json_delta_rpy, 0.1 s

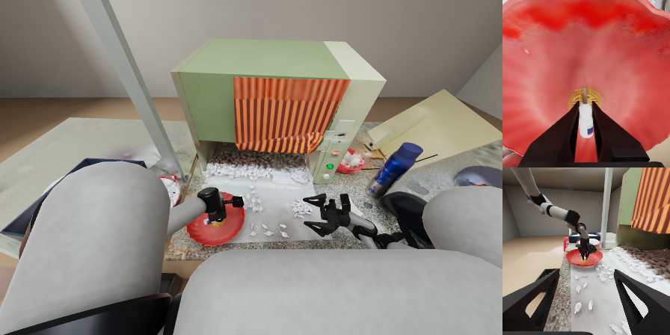R 362 -136 174, 18 98 8, 98 -18 1, 89. L 409 194 31, 0 -3 -100, -97 -26 1, 20. Base. Camera 64 58 699, 70 0 -72, 0 -100 0

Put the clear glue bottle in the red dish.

{"right": {"grip": 1.00}, "left": {"position": {"x": 0.1, "y": -0.3, "z": -2.2}, "rotation": {"roll": -0.1, "pitch": -0.2, "yaw": -0.1}, "grip": 0.11}}
